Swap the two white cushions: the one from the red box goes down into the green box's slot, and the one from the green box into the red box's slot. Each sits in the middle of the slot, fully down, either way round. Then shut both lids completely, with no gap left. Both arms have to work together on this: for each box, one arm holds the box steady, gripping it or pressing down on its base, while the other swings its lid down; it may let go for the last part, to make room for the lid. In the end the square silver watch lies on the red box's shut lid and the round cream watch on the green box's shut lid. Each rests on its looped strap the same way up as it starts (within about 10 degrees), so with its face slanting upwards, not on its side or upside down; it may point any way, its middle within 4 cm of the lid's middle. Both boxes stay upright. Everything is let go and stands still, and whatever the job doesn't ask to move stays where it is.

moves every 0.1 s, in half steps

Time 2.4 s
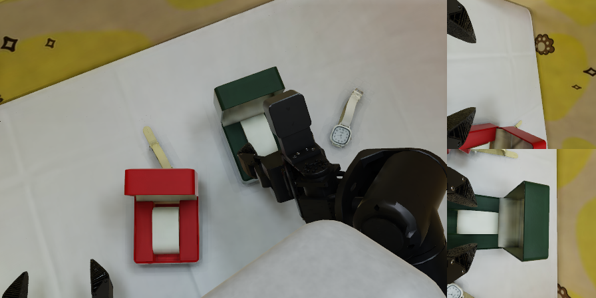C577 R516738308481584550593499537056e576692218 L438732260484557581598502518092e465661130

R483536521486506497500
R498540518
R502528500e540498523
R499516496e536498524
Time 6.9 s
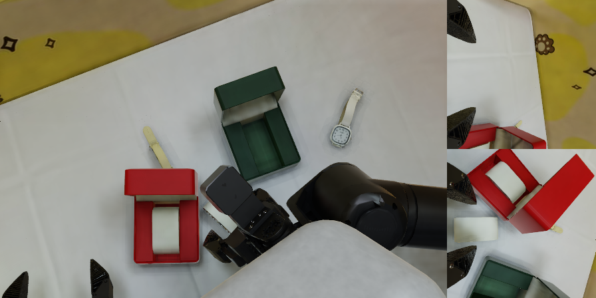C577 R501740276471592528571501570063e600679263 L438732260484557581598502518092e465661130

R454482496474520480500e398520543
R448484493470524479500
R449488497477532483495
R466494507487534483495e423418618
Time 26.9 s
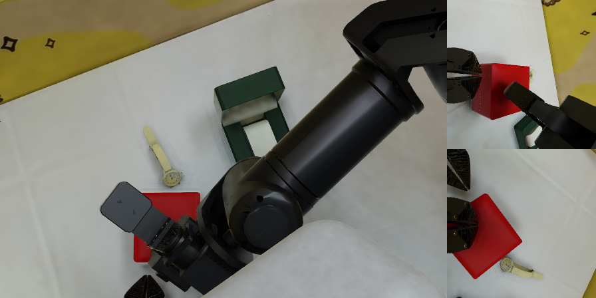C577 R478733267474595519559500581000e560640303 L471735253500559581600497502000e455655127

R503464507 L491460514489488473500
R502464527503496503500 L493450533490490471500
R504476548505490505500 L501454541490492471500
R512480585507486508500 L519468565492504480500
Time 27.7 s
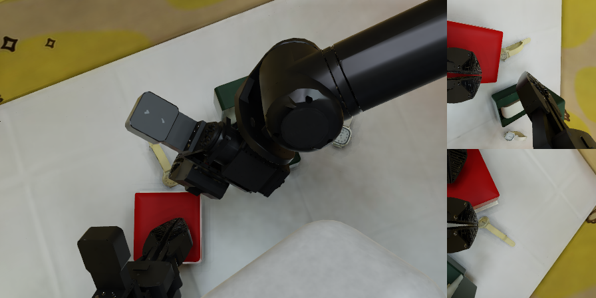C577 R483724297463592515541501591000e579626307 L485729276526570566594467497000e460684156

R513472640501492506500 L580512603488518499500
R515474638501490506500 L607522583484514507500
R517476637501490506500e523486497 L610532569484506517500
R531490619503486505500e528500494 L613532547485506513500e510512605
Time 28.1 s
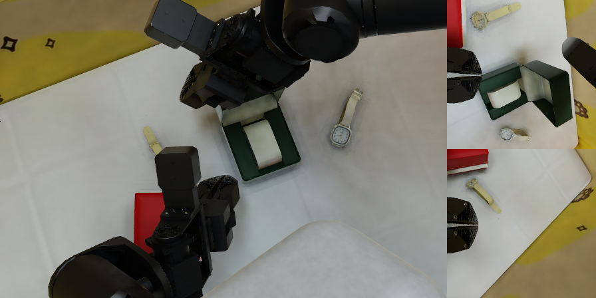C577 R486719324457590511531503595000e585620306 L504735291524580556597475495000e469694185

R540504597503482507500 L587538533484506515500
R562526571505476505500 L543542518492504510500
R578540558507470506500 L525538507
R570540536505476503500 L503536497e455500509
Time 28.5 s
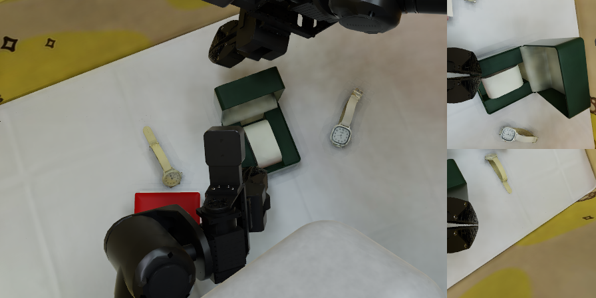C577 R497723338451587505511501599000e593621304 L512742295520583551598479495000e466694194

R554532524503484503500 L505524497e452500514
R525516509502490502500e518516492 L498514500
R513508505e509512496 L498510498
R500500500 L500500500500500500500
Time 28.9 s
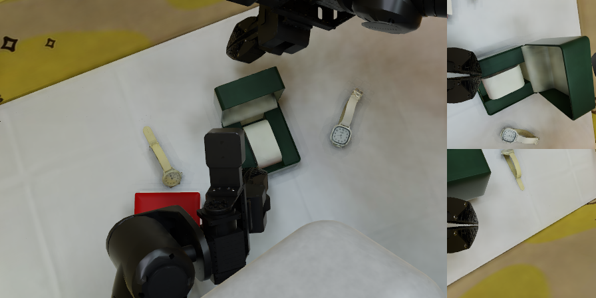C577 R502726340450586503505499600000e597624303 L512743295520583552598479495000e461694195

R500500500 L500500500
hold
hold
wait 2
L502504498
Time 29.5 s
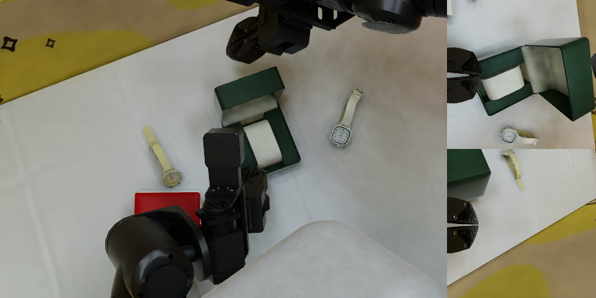C577 R502726340450586503505499600000e597624303 L512743295520583552598479495000e461694195

L502506498
L500506498
L500506498e482500506
L500506498e482500508
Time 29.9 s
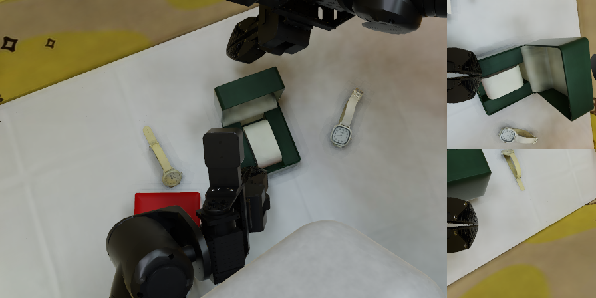C577 R502726340450586503505499600000e597624302 L512743295521583552598479495000e459694195

L499506496
L499506496
L499506496
L499506496
L499506496
R505504487500498500500 L499506496
R512506474500494500500 L499506496
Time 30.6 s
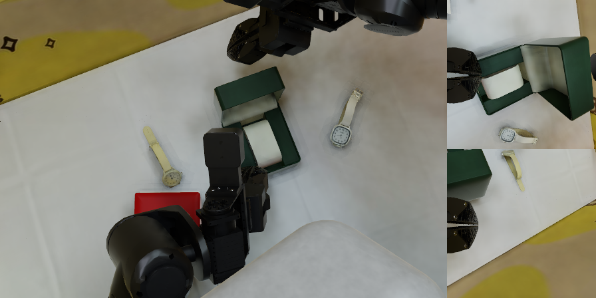C577 R503726338450586503504499600000e598624302 L512744295521583553598479495000e458694196

R517500459 L499506496
R518490453 L499506496e468496514
R517484448 L499506496e459496518
R520484445 L499506496
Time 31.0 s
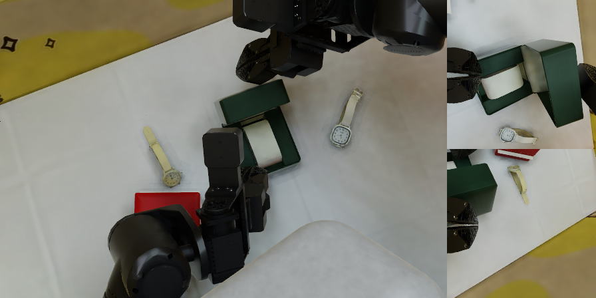C577 R506724329450586502503499600000e604622299 L512743295521583552598478495000e453694197

R521492439 L499506496
R521498439 L499506496
R521506441e533516479 L499506496e477496513
R520510445498498498500e529520480 L499506496e470494514
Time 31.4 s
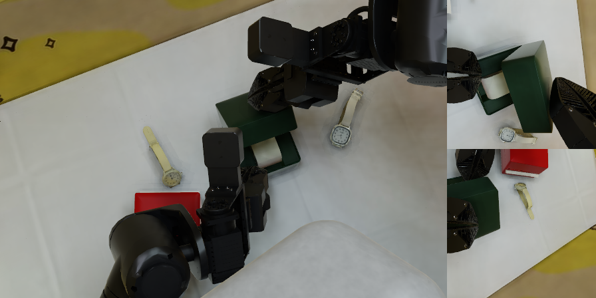C577 R511724318450587502502499600000e611623295 L512743295521583552598478496000e451693198

R514512454 L499506496
R511512459 L499506496
R510512472 L508488483
R509512475 L517472469e495500495
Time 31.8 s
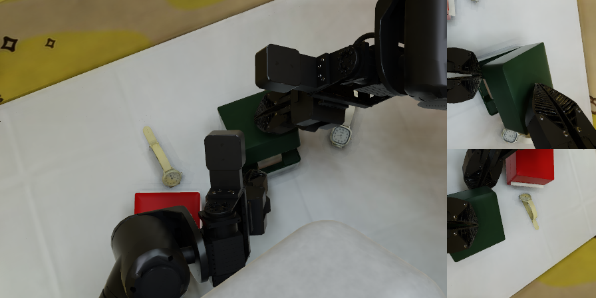C577 R513726311450587502502499600000e614625293 L513742293520583552598479496000e450693199

R509516475 L530464464e495500493
R513522470 L528466463
R513528466498498500500 L520480476
R513530468 L512492490
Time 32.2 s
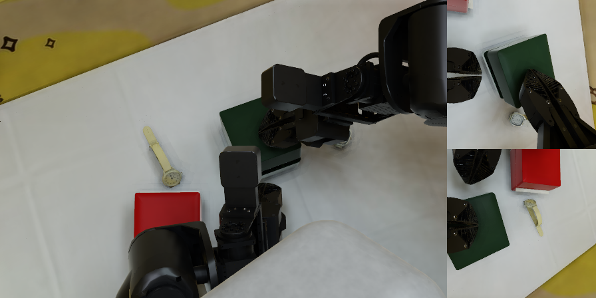C577 R515730306450587502501499600000e616627292 L517737287520583552598479495000e449693197

R509524475
R506516483 Le483496513
R502510492 Le481496514
R503512495
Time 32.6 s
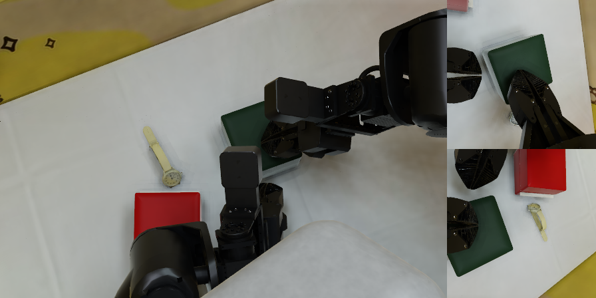C577 R516733304450587501501499600000e616628291 L517737287520583552598479495000e448693198

R503508497
R502506498
R502506498
R502506498
R502506498
R502506498
R502506498
R502506498
R504484499498502500514
R506464501498506500506
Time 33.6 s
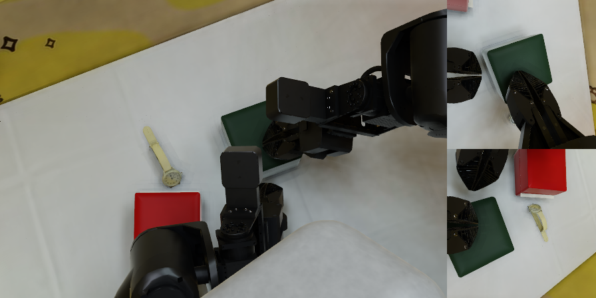C577 R516732303450587501503500600004e617628290 L517737287520583552598479495000e448693198

R508464510500522502507 L477492491494490507514
R512476519501536504500 L455482480491482512511
R523490515499546504511 L448472487494478511523e504502493
R523490515499552506510 L438472495493474513517e502500500
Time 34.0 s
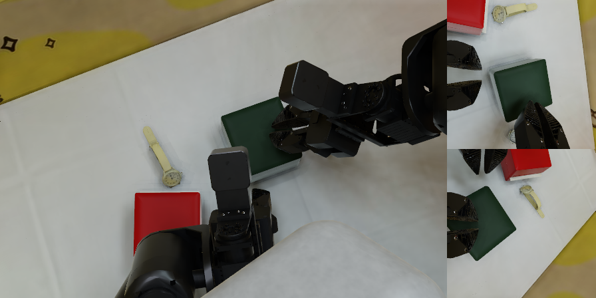C577 R520727308450585517532500595012e623627286 L507734284506587548599488510018e449693197

R530494515497552503516 L437478527502480517522
R533498515497552503511 L444482560511486517515
R537500516497552503515e525516469 L433496573509484514519
R544504514494552501511e520516472 L424506578506478511514
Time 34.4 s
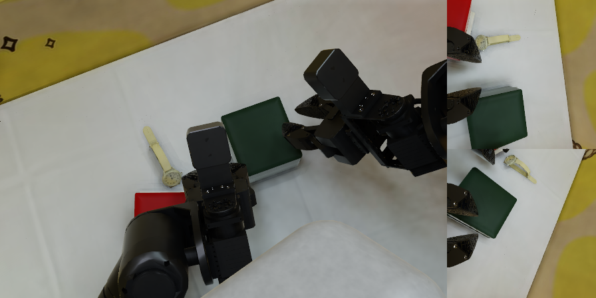C577 R527726313459584535566502575029e628629280 L494732295489585552598499522040e450693202

R546508514494552501515 L413526561493468503511
R548510515494552501510 L413542541481460494506
R551518511492552498511 L425540527481464492500
R551524509492552498507 L453538508483470484500e568502509
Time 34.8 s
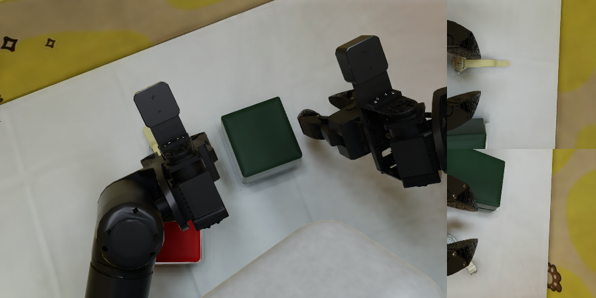C577 R538727318475585546591504542043e629631277 L478739303481590539590500544048e460693206

R550532505492552498507 L471520504491484494500
R550538505493550496505 L490506500498494498500
R550546505491550496500
R550548507491552496500
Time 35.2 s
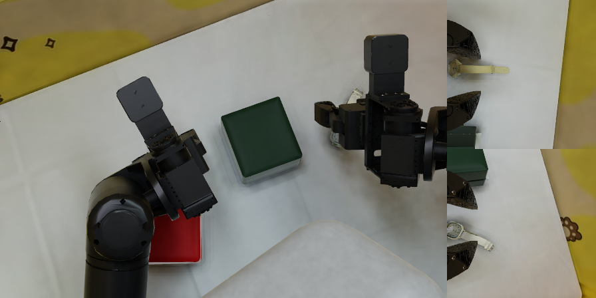C577 R549734321495588547600504503048e627636278 L476740304481591537588499548049e463693206

R542544503493544496500e483542502
R532536503495534497500e486538499
R516522499496520499500
R502508498
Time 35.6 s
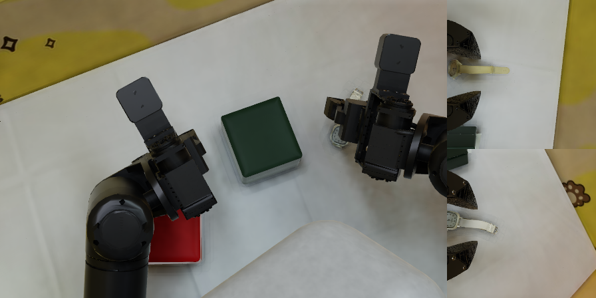C577 R554740322506589545599502483049e624642279 L476741304481591537588499548049e463693206

hold
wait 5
R499518504497516497500 L495522495494506499500
R500534508495532497500 L488542489488514497500
R495550505496520499500 L483554492492508500500e449496509
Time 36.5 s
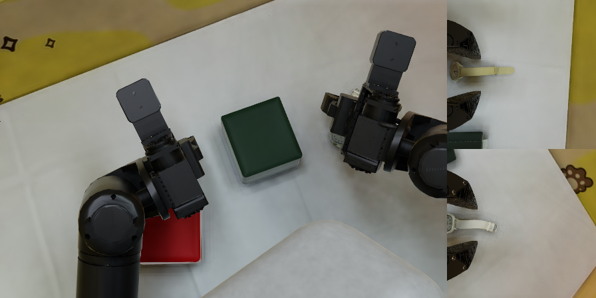C577 R554745323513590541595500470049e620646281 L475746302484593534590499544049e460693207

R498562500498506500500 L490554500e448496503
R503544497 L498538498
R503522495 L498518498
R500506500500500500460 L500504502500500500460
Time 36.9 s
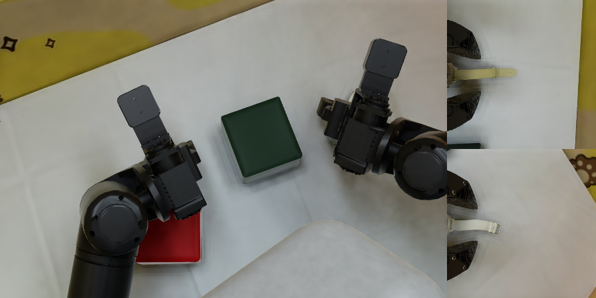C577 R554752323514590540595500468044e617650282 L474752302484593533590500543044e454693207

R500504498500500500460 L498502502500500500460e483496504
R500502498500500500468 L500500502500500500468e483498504
R500502498500500500486 L498500502500500502487
R500502498500500500494 L500500500500500500495
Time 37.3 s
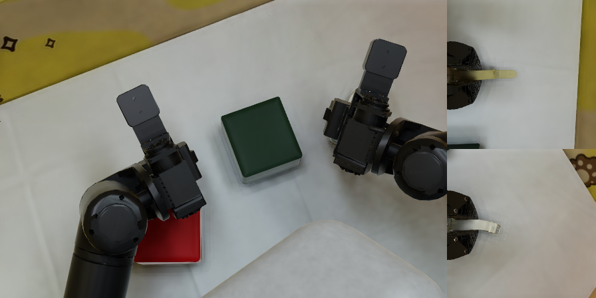C577 R554752323514590540595500468013e617650282 L474752302484593533590500543012e453692208

R500502498500500500495
R500502498500500500495
R500476498 L500476500
R500450498 L500452500
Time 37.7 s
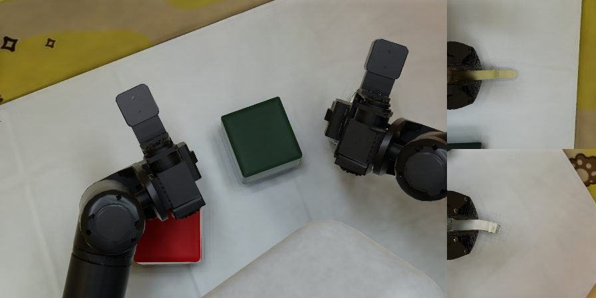C577 R555749322515590540595499468013e618649282 L474750302484593533590500543012e452692208

R495420503 L500446520506500499490
R491402504 L501452535512500501490e467490519
R489412506 L499474522508500502490e458490515
R489428506503498503490e518480492 L497492505
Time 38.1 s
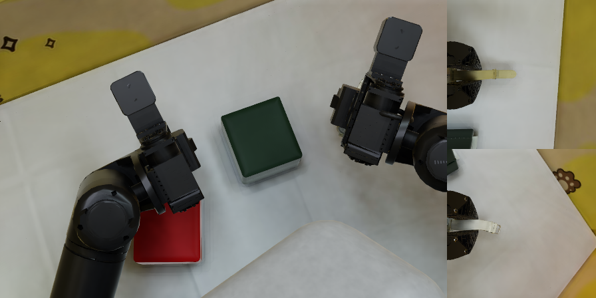C577 R554733322514590540595499468013e622643281 L474742306484591537590498543012e448691210

R493460503e510492492
R498486502
hold
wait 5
L519486508507514497490
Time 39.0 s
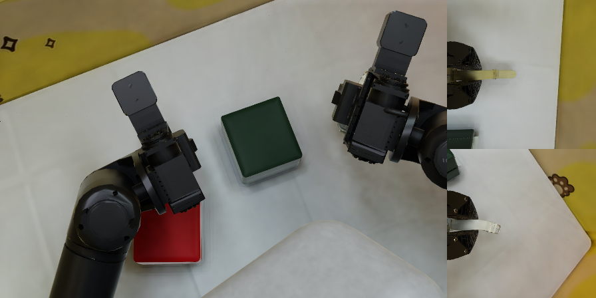C577 R553729323514590541595500468013e623642281 L475742306485591538591498541012e447690211

L537472516511528496490
L559458519511540496490
L578450519509546496490e463476547
L595448514503550497490e473468570
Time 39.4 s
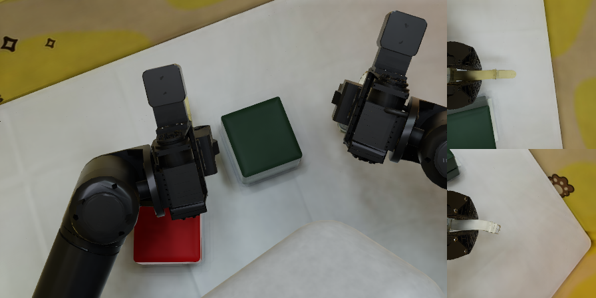C577 R553729323514590541595500468013e623642280 L489733309502589546599492513012e443687218

L602450512500552500490
L609462509495550505490
L609476507489546512490
L589494507491536514490e529446594
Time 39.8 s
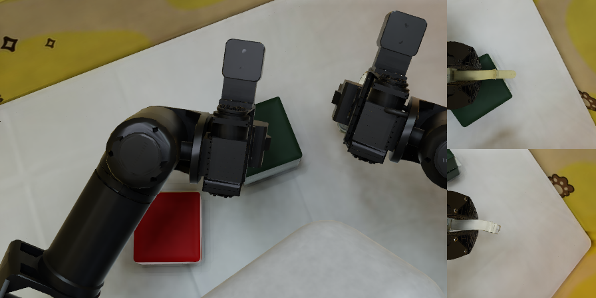C577 R553729323513590541595500468013e623642280 L511727310512592538598495479012e447680234

L567508504493526513490e516446575
L526526502497514512490
L512534501499506504490
L502528498
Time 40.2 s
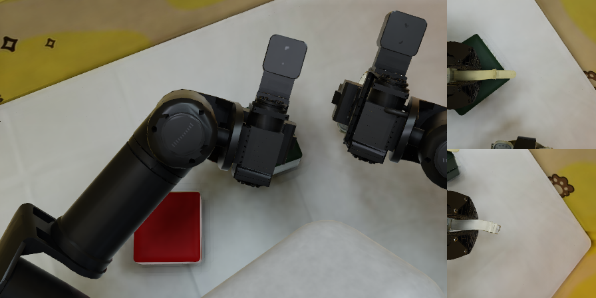C577 R553729323513590541595500468013e623642280 L517731311511593535595500470012e449674243

L501518496e477482513
L500508498500500500531e471474518
L491502502501502504531
L500500500500502502525
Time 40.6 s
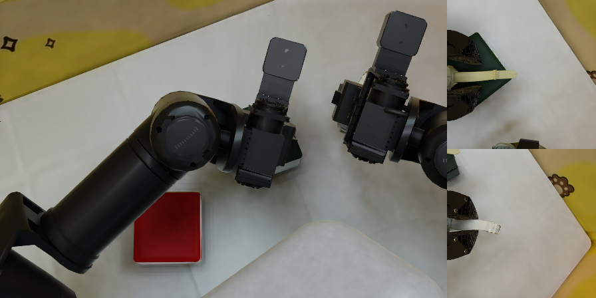C577 R553729323513590541595500468013e623642280 L517733310511593535595500470035e446671245

L502502500500500500510
L502476498
L502450498
L503438507e477460530
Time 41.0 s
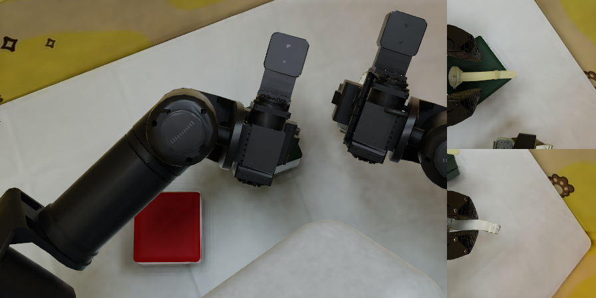C577 R553729323513590541595500468013e623642280 L517727310511593534596499471041e445670246

L502440509e472452535
L492468507
L497492503
hold
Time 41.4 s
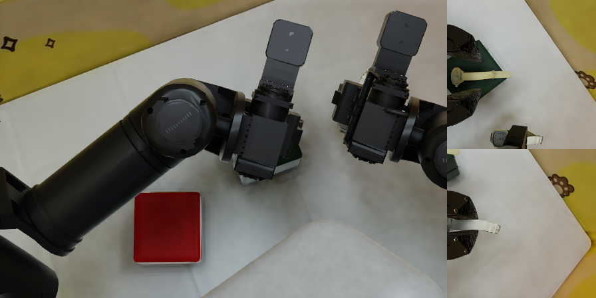C577 R553729323513590541595500468013e623642281 L517721311511593535595500470041e441664250

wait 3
R482492490502492500490 L478502506498500502500
R461486479502486502490 L456502513496500501500
R429476460499472506490 L417504523493500505508e446454511
R409464449498462508490 L394504528490500506508e438440513
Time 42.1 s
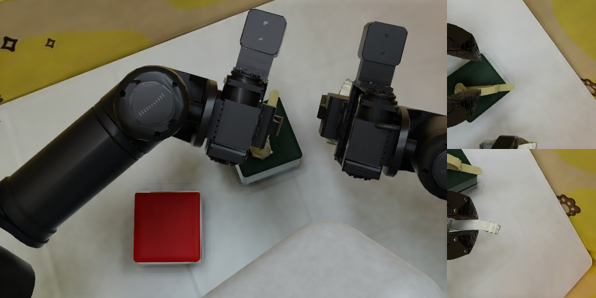C577 R543725317505590543599502483013e621643282 L507722313510595530595499469045e436659251

R394462440498458508490 L373510528491498512510
R391468437499456506490 L375516518489498514507
R390478433499454504490 L382516513489496512506
R390486433500454502490 L386512516491494512500
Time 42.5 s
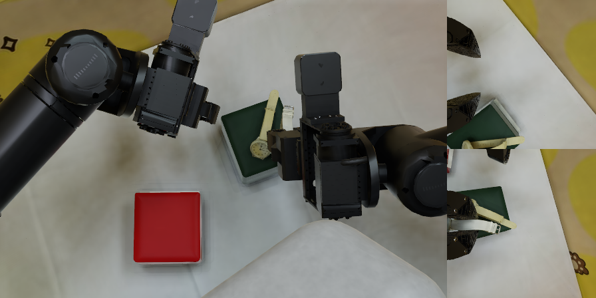C577 R520720303488591540599506516013e612646288 L482724316502597523595505470054e427651252

R389496429498452502490e428538529 L412508512494494509500
R392504430498454500490e418538529 L436506511497496505500e481474502
R394512434500458498490 L468504505e489480504
R392518434503458497490 L485500503
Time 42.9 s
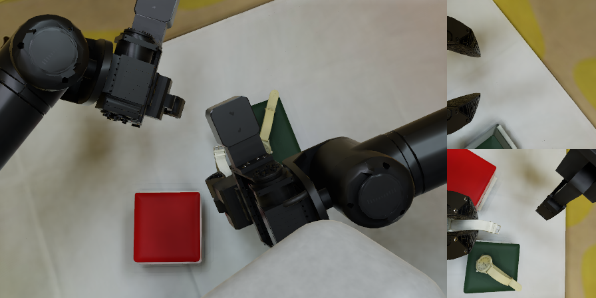C577 R497721288476591534588505548013e595653294 L471725318498598521596508472055e424647252

R394524434505462495490
R396528434507464495490
R415528447505472495490
R435528461505480497490
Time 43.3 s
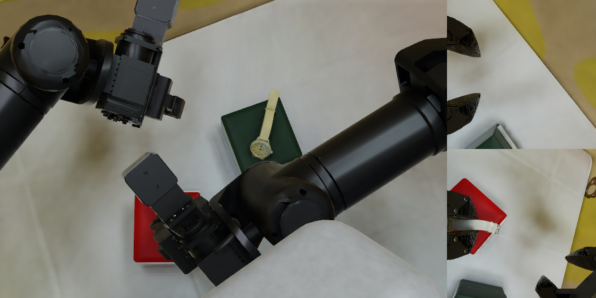C577 R478726276471590531574501567013e574658296 L471725318498598521596508472055e424647252

R465532482502490498490
R491536494
R502528500
R501518496e490490506
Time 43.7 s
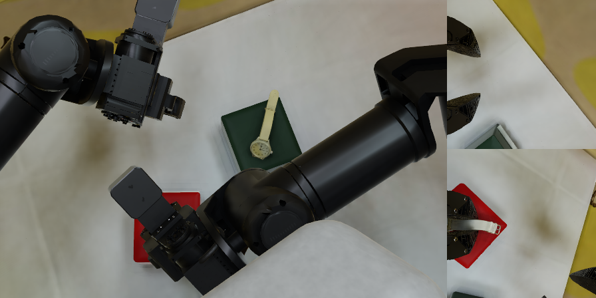C577 R475731274470590531572500569013e569659295 L471725318498598521596508472055e424647252

R500508498500500500530e490482510
R502504502502498498530
R500500500500498500525
R498500500500500500510 Le497490503
